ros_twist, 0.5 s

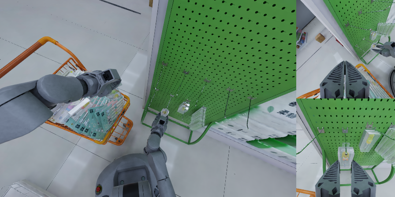R 578 -291 539, 66 -45 -60, -56 -83 2, 48. L 687 -6 918, 55 -40 -73, -83 -33 -45, 1. Base. Camera 342 -63 1431, 40 -13 -91, -15 -99 8

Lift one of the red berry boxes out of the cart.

right_twist: {linear: {x: 0.089, y: -0.056, z: -0.011}, angular: {x: -0.11, y: -0.18, z: 0.00}}
right_gripper: {position: 0.004}
left_twist: {linear: {x: -0.177, y: -0.139, z: 0.026}, angular: {x: -0.52, y: 0.31, z: -0.47}}
left_gripper: {position: 0.000}
cmd_vel: {linear: {x: 0.000, y: 0.000}, angular: {z: 0.000}}
